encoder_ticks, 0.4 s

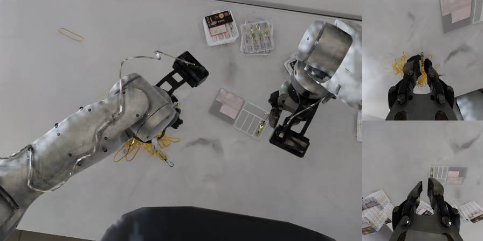R joints 16 -69 -51 -71 -110 -40 -55, 391 -172 80, -36 13 -92, 31 95 1, 13. L joints 53 -69 -37 -95 55 12 -80, 390 66 46, 20 -16 -97, -61 -79 0, 7. Camera 189 15 1028, 18 3 -98, 14 -99 0
2229,1267,1473,1241,794,1597,1427,13,2651,1266,1624,963,2672,2190,1139,7

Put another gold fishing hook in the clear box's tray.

2282,1361,1403,1226,725,1679,1369,13,2583,1020,1685,1167,2766,2362,1139,0
